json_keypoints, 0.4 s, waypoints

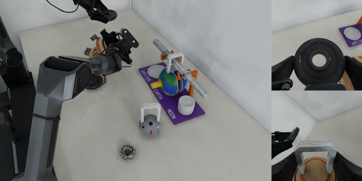R 419 192 162, 50 84 -19, 47 -45 -76, 62. L 425 361 199, 70 -26 -66, -35 -94 -1, 94. Camera 126 -558 669, 31 64 -71, 89 -45 -1
{"right": {"points": [359.0, 90.3, 185.0, 399.9, 210.1, 192.9, 438.1, 173.0, 130.4]}, "left": {"points": [340.5, 392.0, 278.1, 405.0, 307.6, 198.4, 444.9, 413.9, 199.1]}}

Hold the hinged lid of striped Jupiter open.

{"right": {"points": [371.7, 77.2, 177.1, 418.5, 189.5, 181.5, 432.1, 177.7, 144.3]}, "left": {"points": [340.7, 392.2, 278.2, 412.3, 326.9, 198.7, 438.0, 395.2, 199.2]}}
